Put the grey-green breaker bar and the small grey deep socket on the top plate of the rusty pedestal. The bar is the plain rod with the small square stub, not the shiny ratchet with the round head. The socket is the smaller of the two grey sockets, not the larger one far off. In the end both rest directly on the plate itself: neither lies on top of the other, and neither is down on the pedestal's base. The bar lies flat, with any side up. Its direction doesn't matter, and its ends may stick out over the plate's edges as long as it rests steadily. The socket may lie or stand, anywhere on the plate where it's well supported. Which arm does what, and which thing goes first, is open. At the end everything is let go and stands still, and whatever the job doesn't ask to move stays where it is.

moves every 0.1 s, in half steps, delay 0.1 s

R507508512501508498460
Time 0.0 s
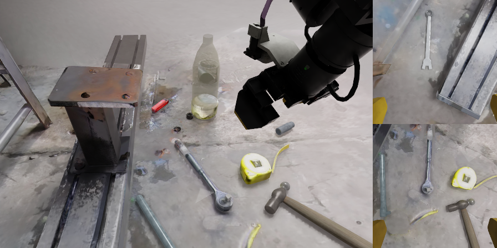C541 R534566335474590534583503555094 L419560264473588539582499557094

R512516522503514499460
R521530540504524498474
R527538554506534499494
R533542570510542499500
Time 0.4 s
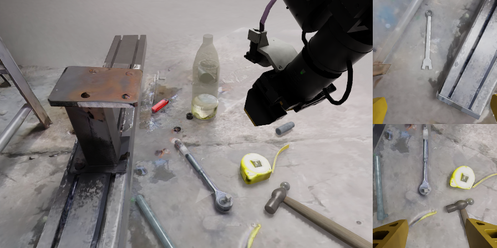C541 R535569337476591535586503551051 L419560264473588539582499557094

R536544579513548499500
R528534569513540499500
R531532573513542499500
R534534575514544500500
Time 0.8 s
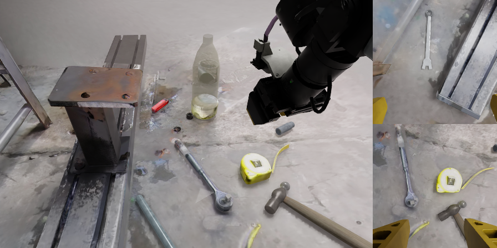C541 R539576346486590541594500534050 L419560264473588539582499557094

R531532566513538499500
R534538568511540498500
R536538572514544497500
R534532564513540499500
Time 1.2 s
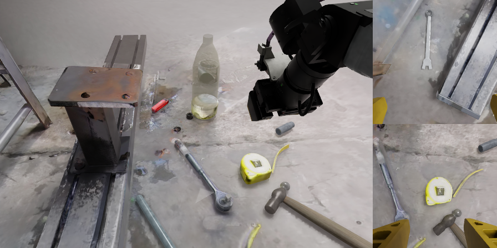C541 R543582355495588546599497517050 L419560264473588539582499557094

R538538566514542497500
R540540570517544497500
R536534562514540497500
R541540565515542496500
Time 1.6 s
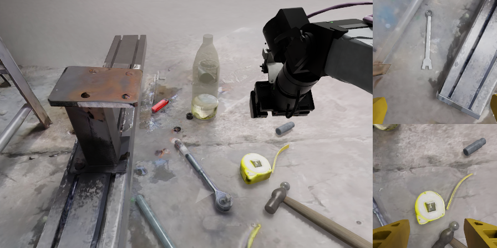C541 R548589364505586550600495498050 L419560264473588539582499557094

R544540568515544496500
R539534560515540496500
R544540560516542494500
R546544562516546494500
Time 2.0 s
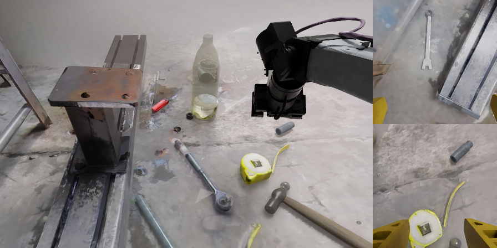C541 R552596372516584552598493481050 L419560264473588539582499557094

R543538555514540493500
R546544557514542493500
R550538562518544491500
R546526557520540492500
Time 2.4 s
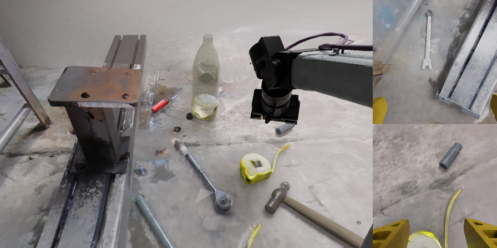C541 R557605379528582550593491464050 L419560264473588539582499557094

R548528561521542490500
R551526565524544489500
R546518562521540490500
R549526559519542489500
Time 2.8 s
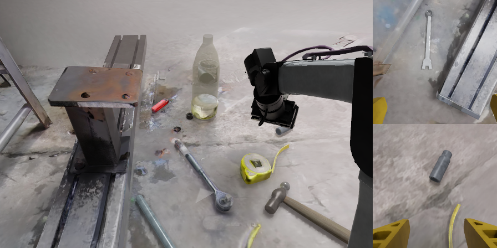C541 R562613387540578548585489448050 L419560264473588539582499557094

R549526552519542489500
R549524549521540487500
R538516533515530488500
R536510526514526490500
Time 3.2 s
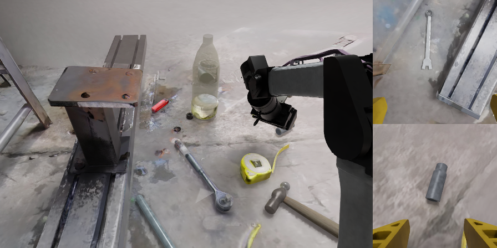C541 R567619395551574545574489434050 L419560264473588539582499557094

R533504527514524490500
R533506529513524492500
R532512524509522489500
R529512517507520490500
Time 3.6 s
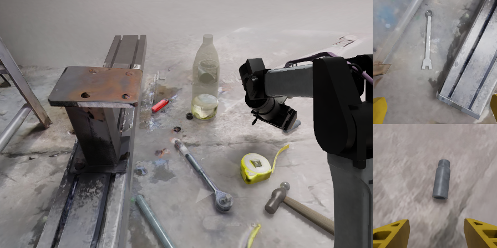C541 R570622399556570543568490427050 L419560264473588539582499557094

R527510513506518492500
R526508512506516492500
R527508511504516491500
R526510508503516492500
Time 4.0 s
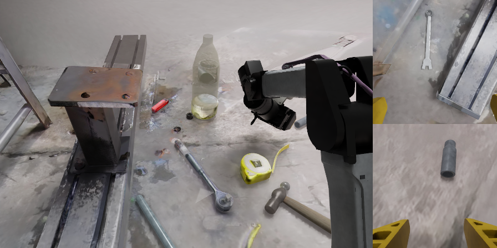C541 R572623401560568542564492424050 L419560264473588539582499557094

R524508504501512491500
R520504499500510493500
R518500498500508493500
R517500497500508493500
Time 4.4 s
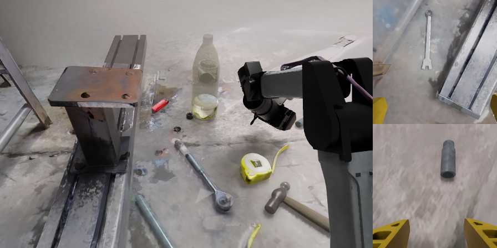C541 R573624402561567541562492422050 L419560264473588539582499557094

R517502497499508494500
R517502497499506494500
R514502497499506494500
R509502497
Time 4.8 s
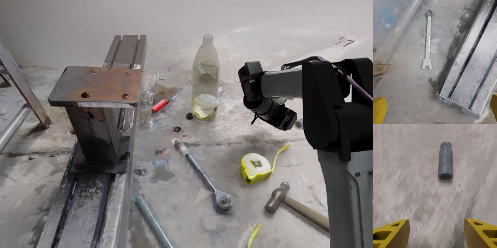C541 R574624402563566540560491420050 L419560264473588539582499557094

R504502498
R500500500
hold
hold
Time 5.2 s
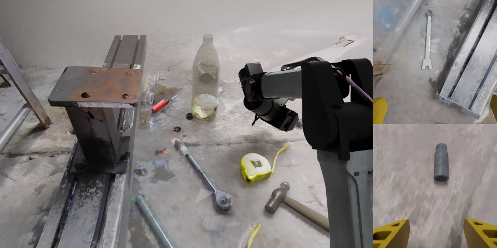C541 R575625402565565539558490419050 L419560264473588539582499557094

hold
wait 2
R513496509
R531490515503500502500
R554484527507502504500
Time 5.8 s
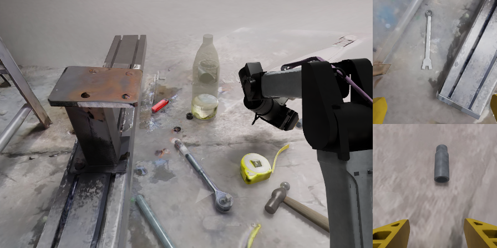C541 R576624402565565539558490419050 L419560264473588539582499557094

R572482536508502506500
R568482543510500507500
R563496549509498508500
R558510550506494509500
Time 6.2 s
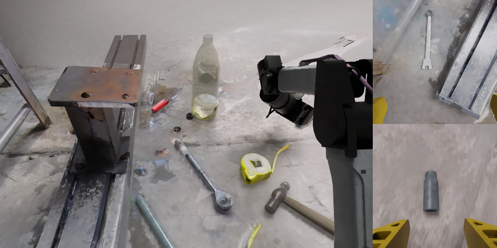C541 R588621406567564538553494416050 L419560264473588539582499557094

R552518549506494509500
R544536542504494508500
R532544535504492508500
R521546533507492507500
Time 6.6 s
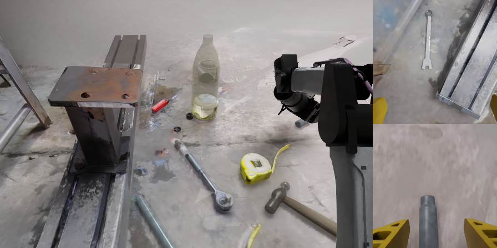C541 R599625411566565537552496414050 L419560264473588539582499557094

R513542530507492507500
R504522527508492506500
R500518522507492504500
R494514520507492504500
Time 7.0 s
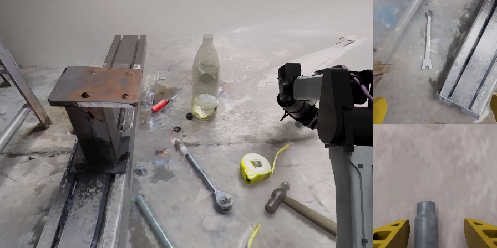C541 R602632413565566537552497415050 L419560264473588539582499557094

R494520516505494503500
R494526513502494504500
R493524510502494504500
R494522508502494504500
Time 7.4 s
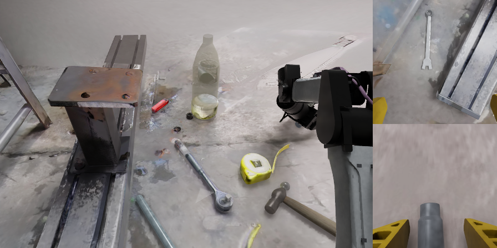C541 R602634414565566539552498415050 L419560264473588539582499557094

R494520508505494503500
R494524508502494504500
R495528504501494503500
R493524503499494504500
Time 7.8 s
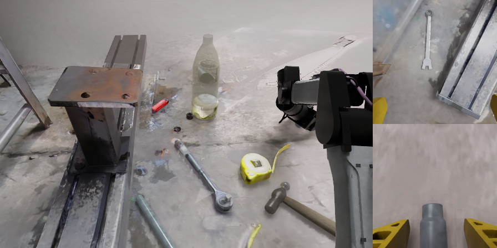C541 R602635415565565540552500415050 L419560264473588539582499557094

R493518503499494504500
R493514503501494503500
R493514503501494503500
R493514503501494503500
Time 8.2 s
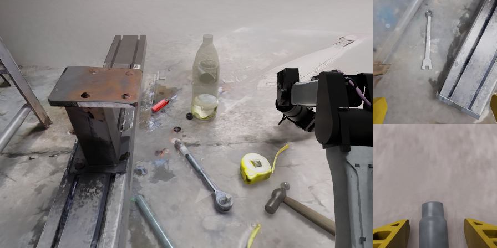C541 R602636415565565540552500415050 L419560264473588539582499557094

R494512501499494504500
R496506502
R497504501
R499504497
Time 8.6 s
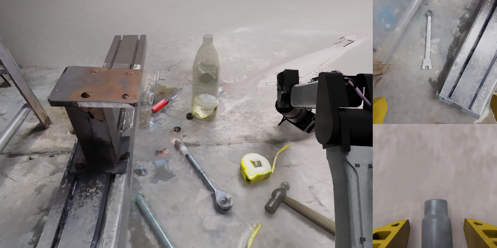C541 R601637416563565542554501416050 L419560264473588539582499557094

R499504497
R499504494
R499504494
R499504494
R499504494
R499504494
R499504494
R499504494
R499504494
R499502494
R499502494
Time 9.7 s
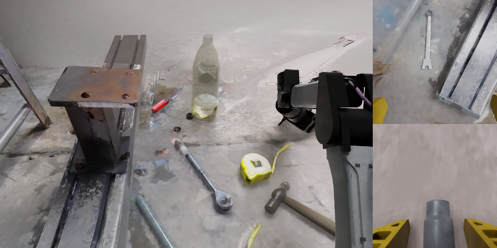C541 R601637416563565542555502416050 L419560264473588539582499557094

R499502494
R499502494
hold
R499502497498500499460
R499502497498500499460
R501502498498502499468
